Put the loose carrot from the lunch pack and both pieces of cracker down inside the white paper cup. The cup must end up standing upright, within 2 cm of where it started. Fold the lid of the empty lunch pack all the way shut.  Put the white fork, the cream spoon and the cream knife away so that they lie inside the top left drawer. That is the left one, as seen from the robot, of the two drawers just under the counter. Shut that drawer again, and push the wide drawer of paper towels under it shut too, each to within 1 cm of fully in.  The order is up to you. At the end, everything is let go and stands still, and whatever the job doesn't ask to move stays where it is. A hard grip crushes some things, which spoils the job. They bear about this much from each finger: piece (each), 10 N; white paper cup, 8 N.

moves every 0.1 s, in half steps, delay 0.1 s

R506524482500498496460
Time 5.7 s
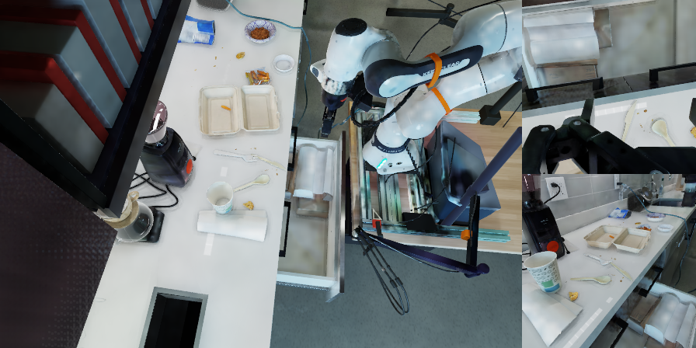C563 R547727405499599489476489404088e668655422

R513548466501496491460
R514554460500496488460
R515566451498498487460
R513572445499498486460
R515580439499498486460
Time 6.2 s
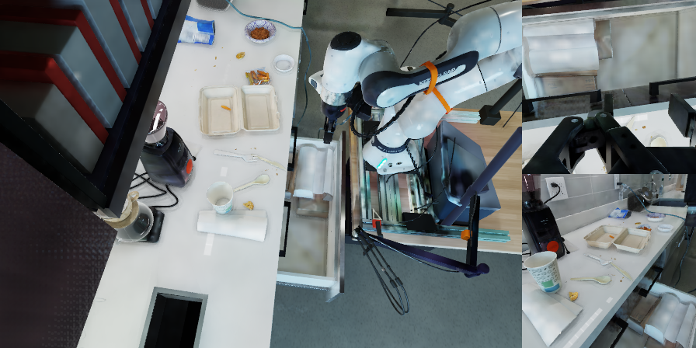C563 R550736399506599490478491403047e664653422

R510564450500500488460
R511564449498500487462
R513566445498500487471
R516576440499498486480
R513562450500500488490
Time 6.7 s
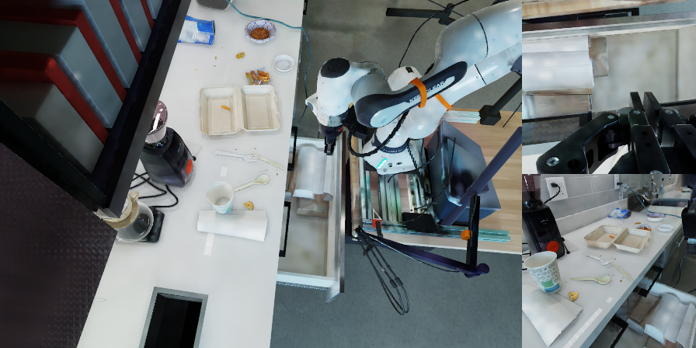C563 R553748390514599490480493402001e656648422

R514566448498500487500
R513568445498500487500
R516576440499498486500
R515564451500500488500
R514566448499500486500
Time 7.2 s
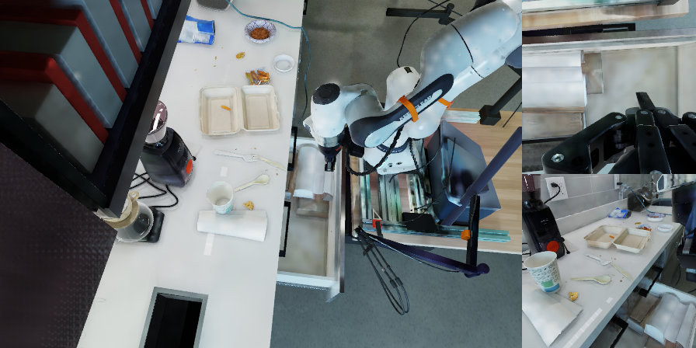C563 R556758383521597491482495402000e646643421

R514568444499500486500
R516574437498498483500
R512558444499500486500
R509560441497500485500
R510564436497500485500
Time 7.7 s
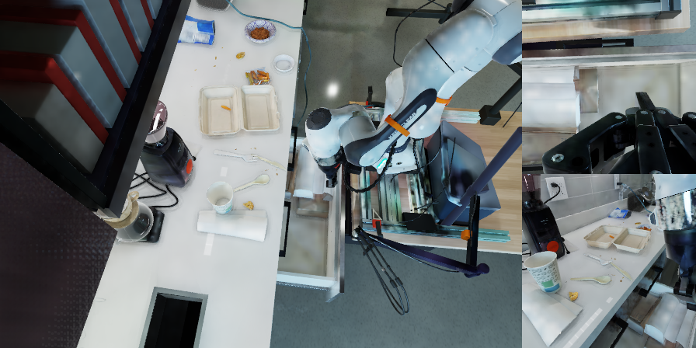C563 R560772375530595493484497401000e629639418

R512572428498500483500
R510558439499500486500
R511562437497500485500
R512566435497500485500
R514574432498500483500
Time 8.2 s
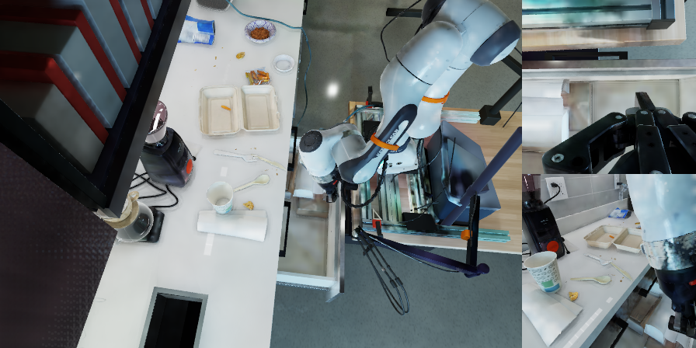C563 R563783367538592494487499401000e611638414

R511562442499500486500
R513568445499500486500
R516574449499500486500
R520582449502498485500
R515566458503498488500
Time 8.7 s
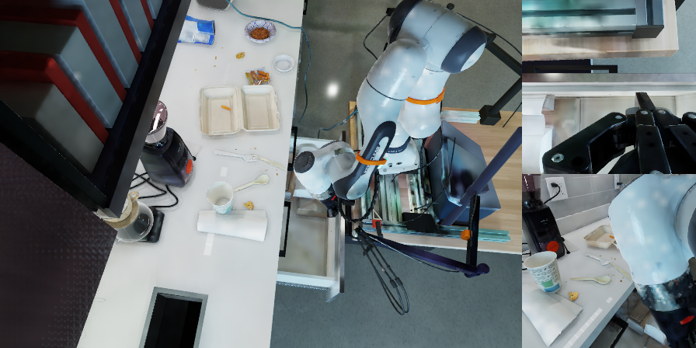C563 R567795359547588493488499401000e593642409

R517572463502500492500
R519578467
R526586471
R523568476
R525572480
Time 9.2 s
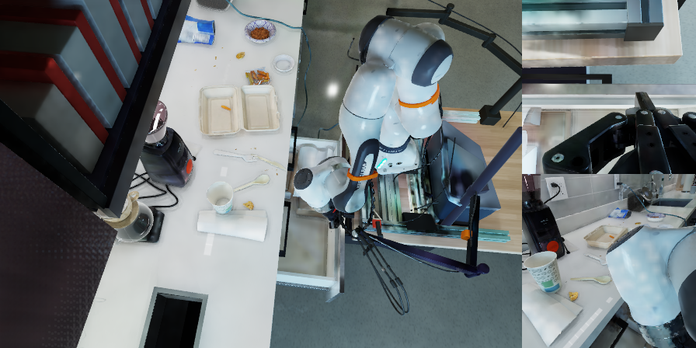C563 R572807354550587494489499401000e579649405

R525576485
R529586487
R522570490
R523572493
R518568492
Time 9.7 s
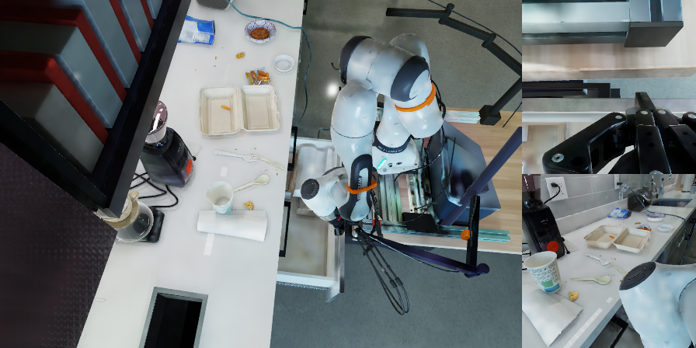C563 R579821352550586494489499401000e567658399

R517566494
R513554494
R510548494
R507542495
R505536496
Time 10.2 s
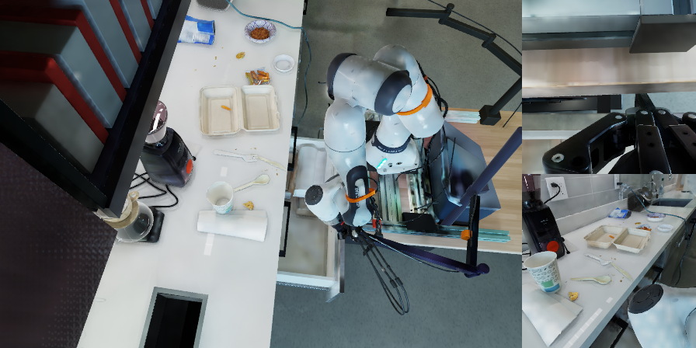C563 R583830351550586494488500401000e561666395

R501528498
R498524499
R498522499
R498522499
R501524498
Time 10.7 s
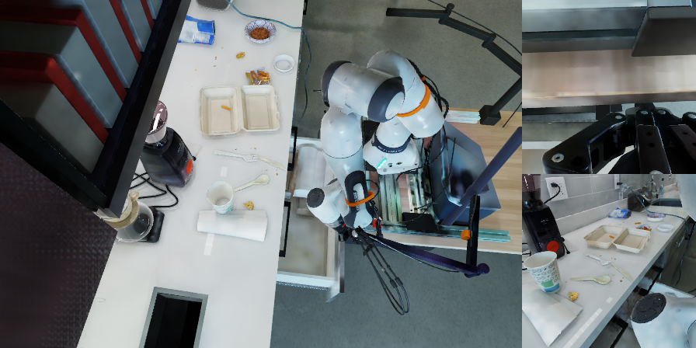C563 R585833351551586494488500401000e558670393

R503524499
R500520500
R496514500
R492510502
R490508501
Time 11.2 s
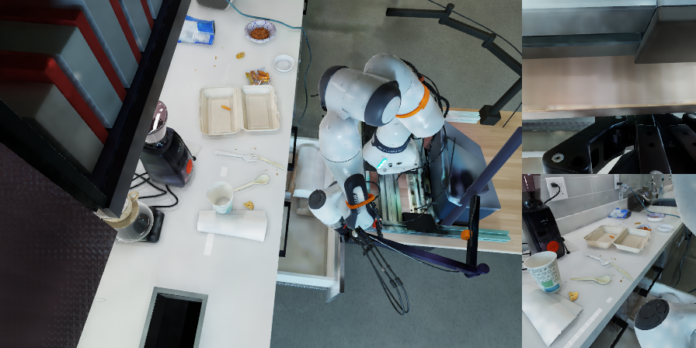C563 R586836350551586494488500401000e557672392

R490506501
R492506502
R495506501
R497504501
hold
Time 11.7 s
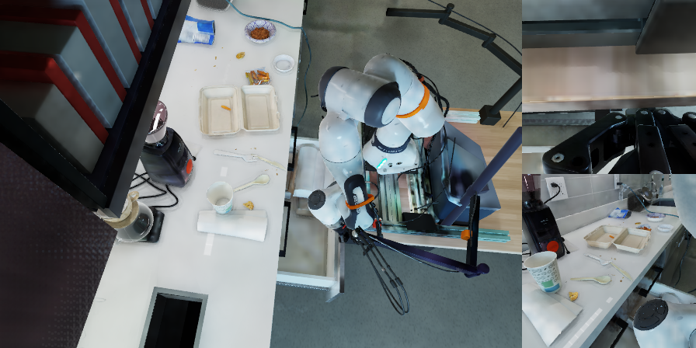C563 R585836351550587494489500401000e557672391

hold
hold
hold
hold
R487500502
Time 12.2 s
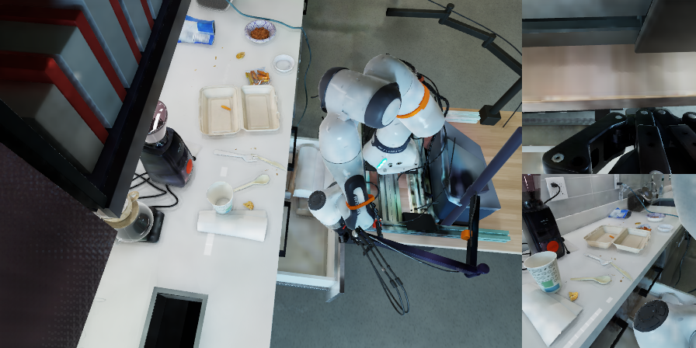C563 R585837351550587494488500401000e557673391

R475500504501500503500
R463500508500500507500
R452498511499500509500
R428498520503500515500
R406498531503500523500
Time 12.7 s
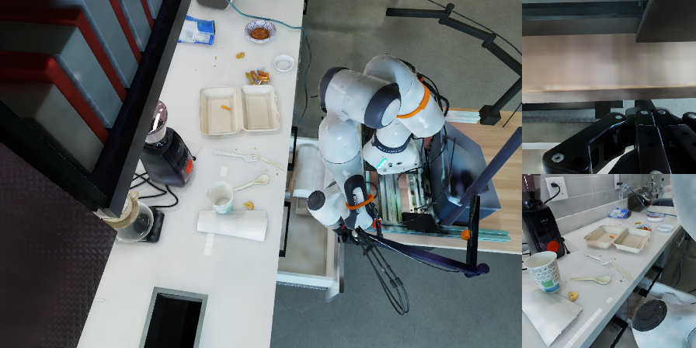C563 R583837351548587495489500401000e558672391

R385498546502502532500
R372498557504502537500
R386496556501502533500
R390494565503502534500
R397490569503500534500
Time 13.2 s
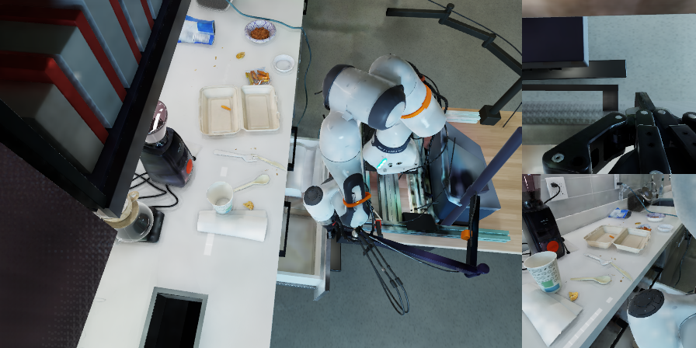C563 R567839357534594496488500401000e560671390

R417486563503498530500
R423484561502496532500
R423482561502496532500
R438482554503496527500
R439482553503496523500
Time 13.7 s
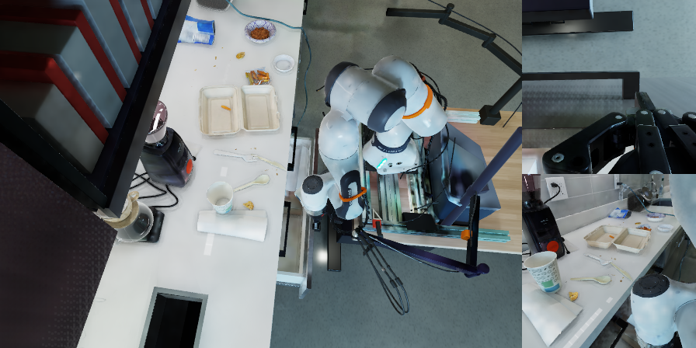C563 R552840366515599498486500401000e560670389

R437484549503496518500
R465502540503496515540
R495518532501496510540
R522536527500496507540
R542552522501494505540
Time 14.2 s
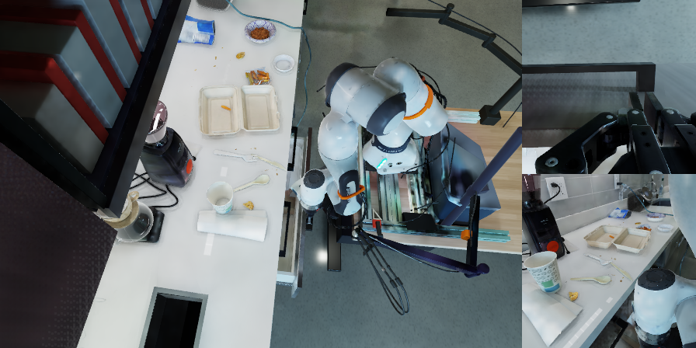C563 R546841371506600499486500401020e559673387

R542570522501498503540
R535582520501500503540
R515576522501512503540
R497566521501522503540
R481544524501536503532
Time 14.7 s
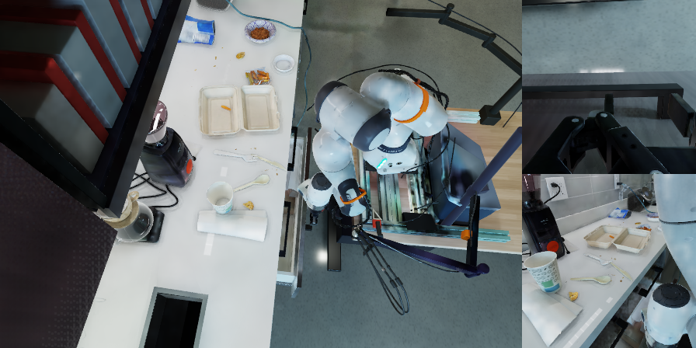C563 R551854375503600500484501401064e554684384

R470526531501546503524
R468510535500552504515
R472502532498554503506
R466498534499560506500
R460496537499562509500
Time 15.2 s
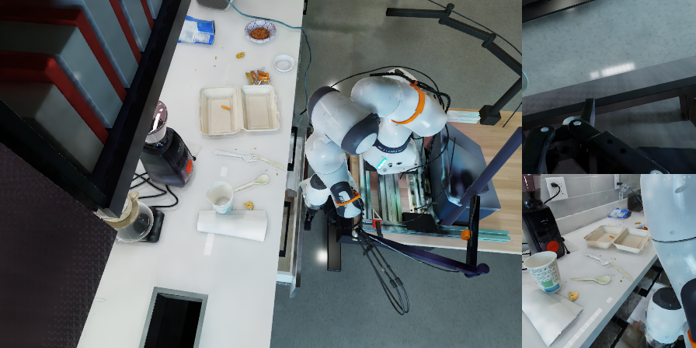C563 R550857378503600500458501409088e549690387

R456496539501562510500
R456496539500562512500
R454496538498562511500
R455496537498560511500
R452496535497560512500e474510548
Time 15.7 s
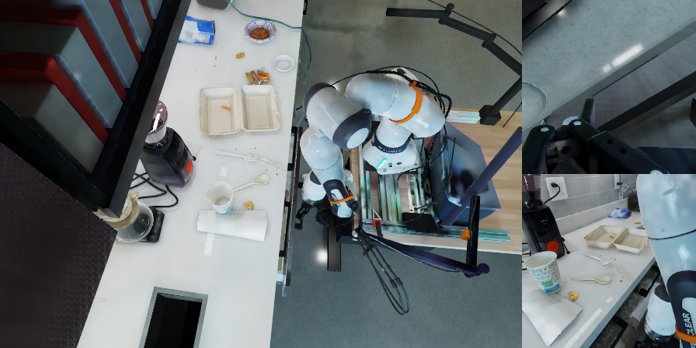C563 R545857384497600501430498429088e546692392

R448496534497560512500
R448496530497554512500
R448496525498550511500
R450496522498538508500
R455496518499526506500
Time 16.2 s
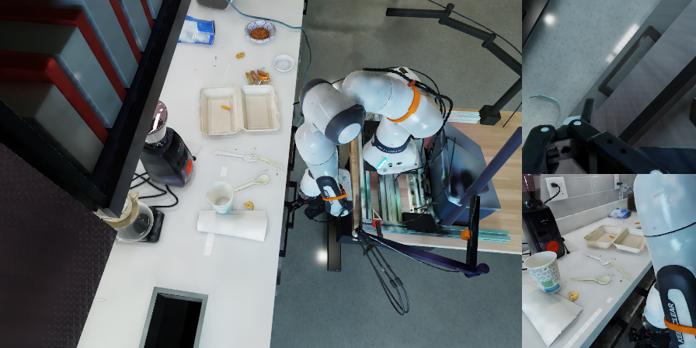C563 R538857388491600501413493451088e544693396

R461496515499518506500e495498516
R469498514498514503500
R471498513498512503500
R473498514499508502500
R471498513499508502500e500494504
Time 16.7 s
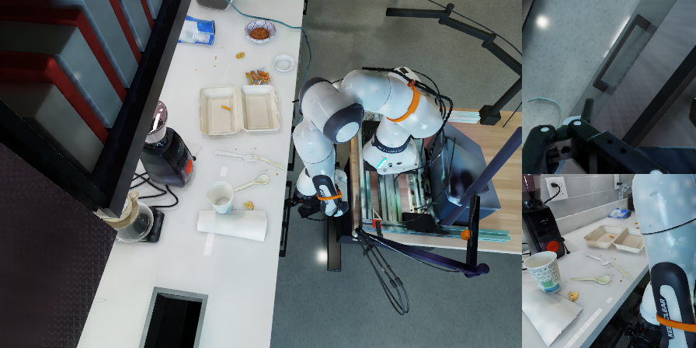C563 R533856388489599501410490458088e543694397

R476498514499506502500e500494504
R479498513
R483496513
R487496511
R487496511
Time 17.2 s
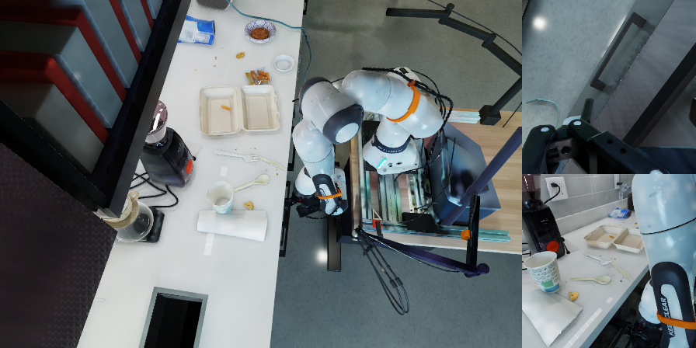C563 R532857389488599501409489459088e543694397

R487496511
R487496511
R487496511
R516476512505492499460
R546456513509480496460
R579430511515464495460
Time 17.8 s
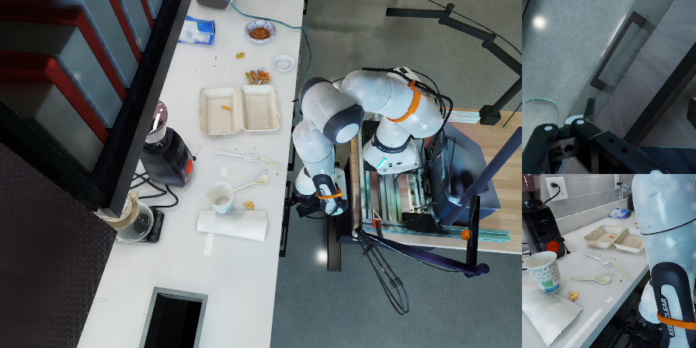C563 R532856389487599502410489458075e545692395

R610408506517454491460
R597382492518448497460
R572364480517448503460e627360429
R528352461513448510460
R496348447511450513462
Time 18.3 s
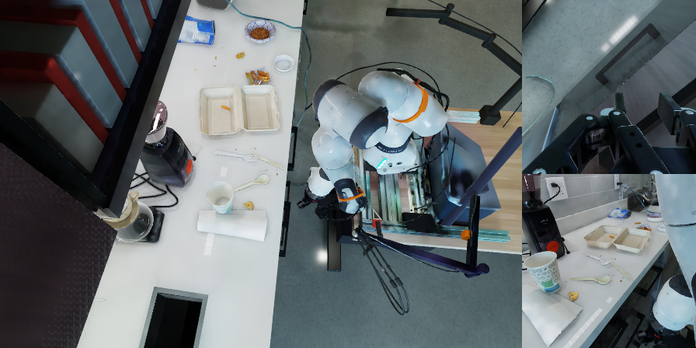C563 R543842384484599506426492433029e559679384

R478348439509452512471
R470350436507452511480
R467354434505452512490
R468360435505452512500
R468384451509454512500
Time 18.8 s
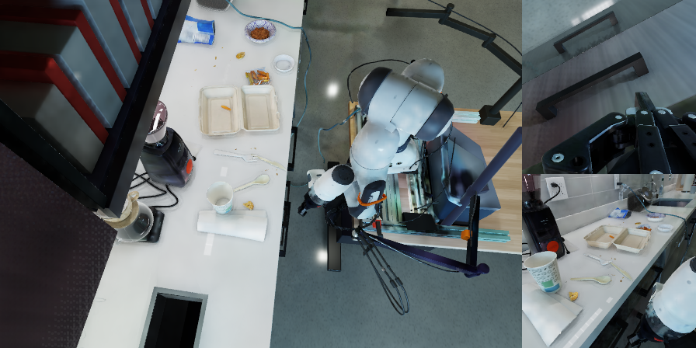C563 R533819370470595504448487415000e582661377

R467410462513454514500
R459444476518456517500
R448472490520458521500
R442490503522464522500
R438502510523466525500
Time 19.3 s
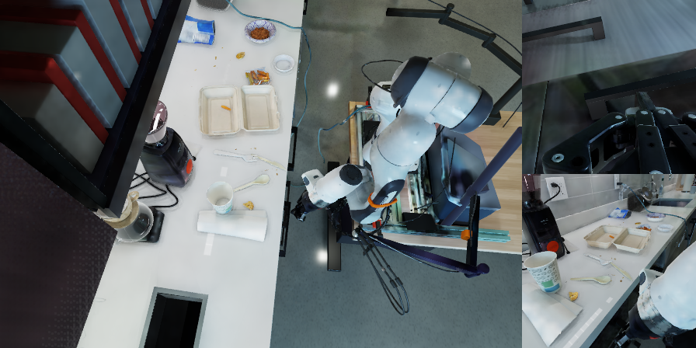C563 R523803360455590500476488404000e597656376

R451522516520474514500
R465538517514482504500
R476548521510488494500
R483552520505492491500
R495552516503496490500
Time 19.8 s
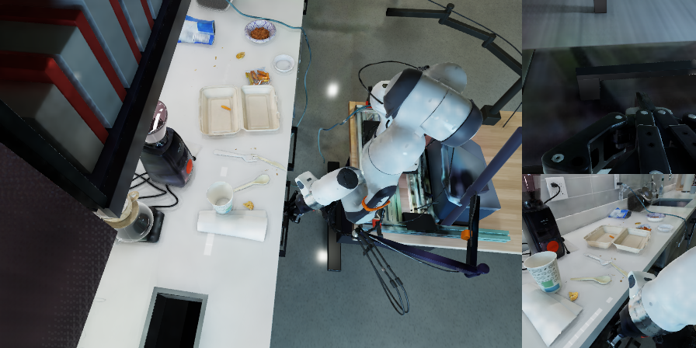C563 R517808362452588501488494401000e592660372

R505550512501498491500
R522542506501498491500
R536536502500498488500
R554528499498498483500
R573526498498498476500
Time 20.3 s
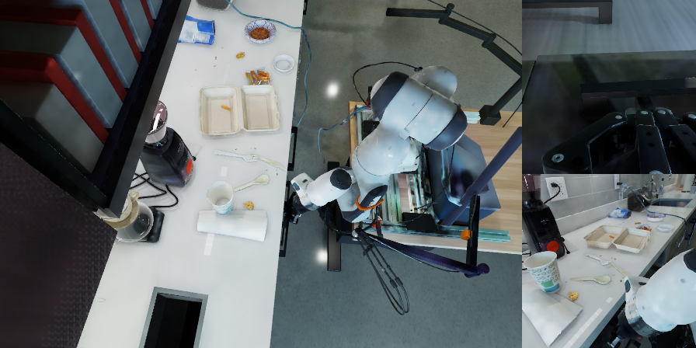C563 R517813362455589500488494401000e587662373

R603524495497498466500
R626522495496496459500
R624516498497496461500
R633510502495496460500
R640504503495496460500
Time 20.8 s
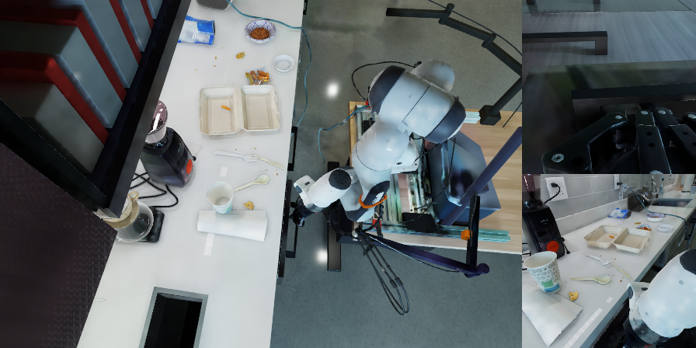C563 R526816360466594498488493401000e586660376

R631502505495496460500
R633498506497494466500
R635496507497494473500
R618494509499494478500
R620492508498492483500
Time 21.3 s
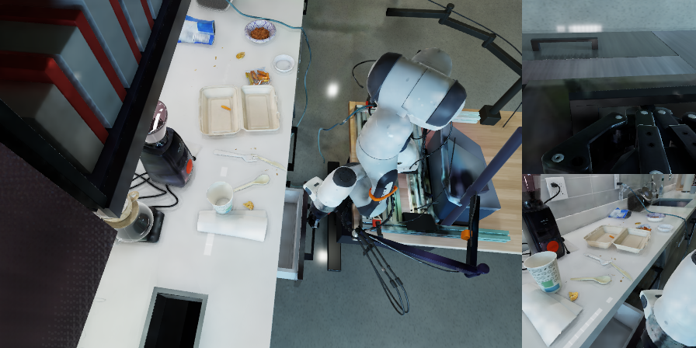C563 R543817357481598494488492401000e585656383

R617492510498492487500
R608490510499492490500
R584490514500494493500
R573490515500494496500
R562490517
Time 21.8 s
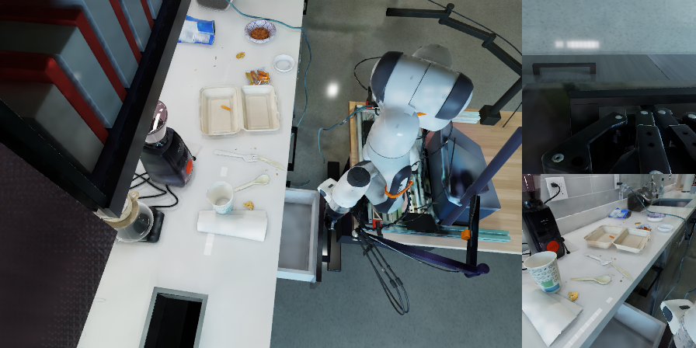C563 R559817355487599492491491401000e587654384

R555488516
R555488516
R554488515502496497500
R553488517
R551488516499496497500
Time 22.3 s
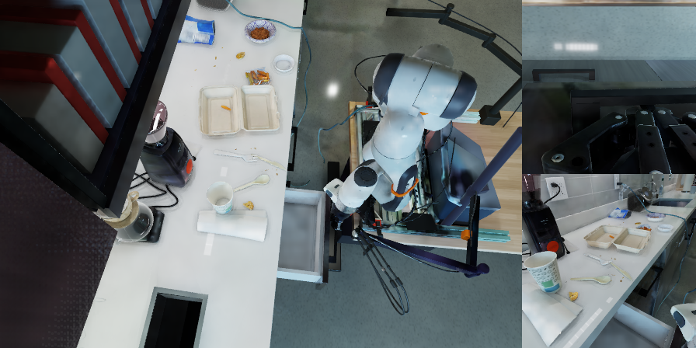C563 R564817355487599491492490401000e589654383

R548488517
R545488517
R538490518
R531490518
R526490520
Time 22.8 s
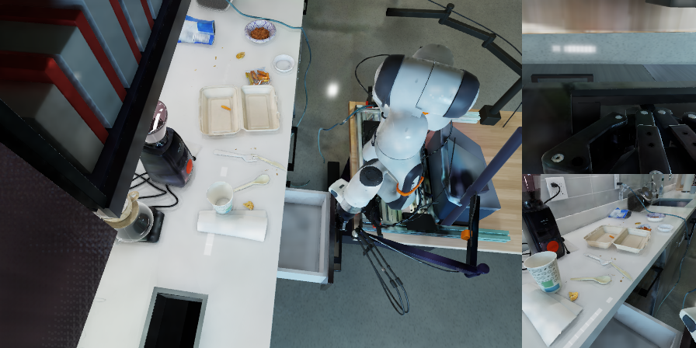C563 R568817354487599490493489401000e589653383

R523490520
R521490519
R521490519
R521490519
R516492516
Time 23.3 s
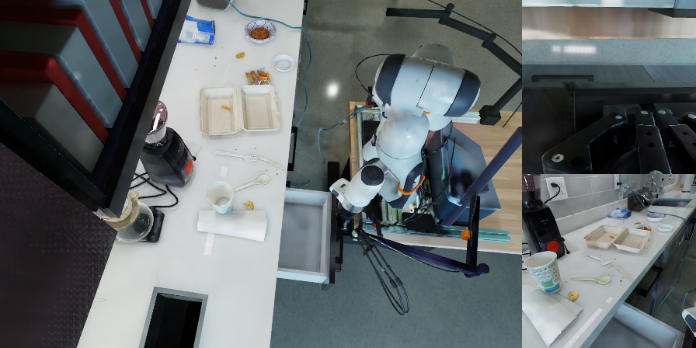C563 R569817355488599490493489401000e590653383

R509494512
R505496507
R500498504
hold
hold
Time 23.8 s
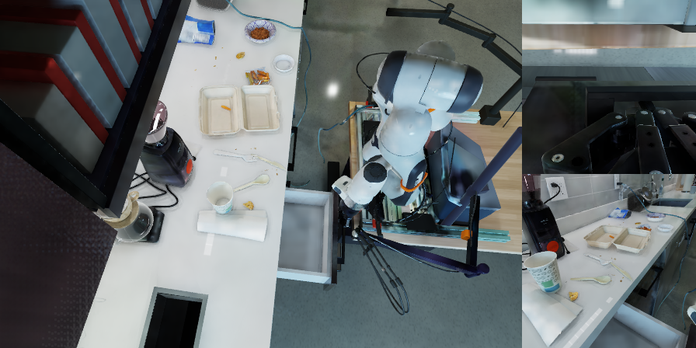C563 R571816357488599490493490401000e592651385

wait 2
R499474497502500497500
R499444497
R518424490501494487500
R536410482498488480500
R551406484498480468500
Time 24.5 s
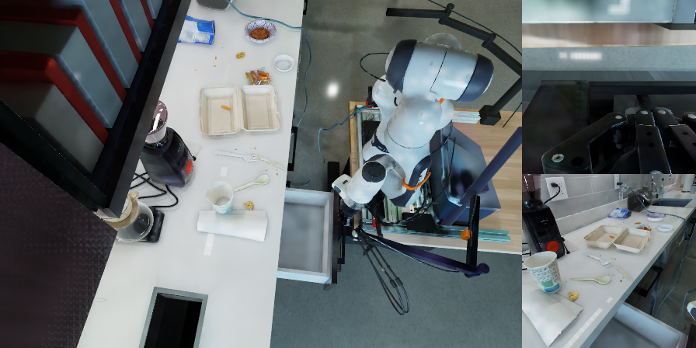C563 R573810356495600493493492401000e598646393

R560408489498474464500
R513400510496484472540
R466394526493494480540
R417394547492504490540
R387398563492508498540
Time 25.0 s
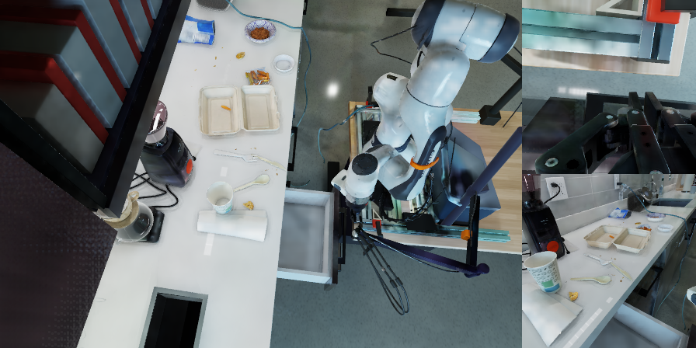C563 R578795356514599492500492400016e612638413

R374402570493510500540
R371404570495510501540
R369404565495512501540
R364404562495512501540
R361406563496512500532
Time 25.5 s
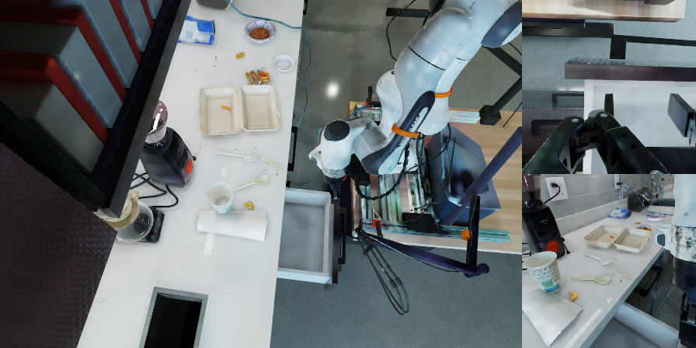C563 R556777370515598486491488401064e623637428

R360408564496512500523
R371422559497510501515
R381434553498508499506
R392446550500508500500
R412464539
